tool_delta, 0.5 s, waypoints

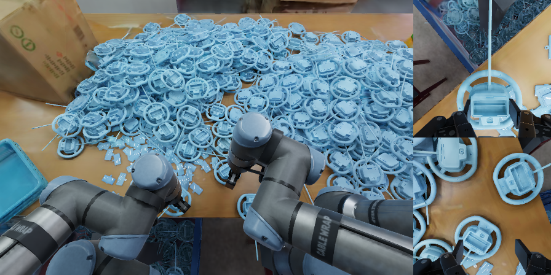R 96 667 206, 0 100 0, -42 0 -91, 76. L -108 684 120, 0 100 0, -75 0 66, 58. Camera 762, 0 89 46, 100 0 0

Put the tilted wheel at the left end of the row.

R470480519500500566501 L493469536500500415460
